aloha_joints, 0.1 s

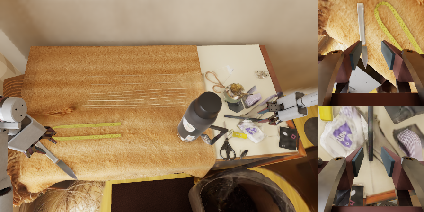R joints 162 -64 -120 -28 45 91 -90, 702 -485 36, 11 12 -99, 98 -17 9, 33. L joints -132 -101 92 -77 8 119 -52, 615 351 108, 0 0 -100, 73 -69 0, 37. Camera 448 50 779, 40 -11 -91, -8 -99 9
[-2.299, -1.770, 1.612, -1.340, 0.136, 2.077, -0.914, 0.47, 2.830, -1.119, -2.101, -0.491, 0.788, 1.591, -1.565, 0.42]

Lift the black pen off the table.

[-2.292, -1.769, 1.610, -1.346, 0.137, 2.075, -0.914, 0.49, 2.821, -1.120, -2.101, -0.457, 0.789, 1.561, -1.588, 0.41]
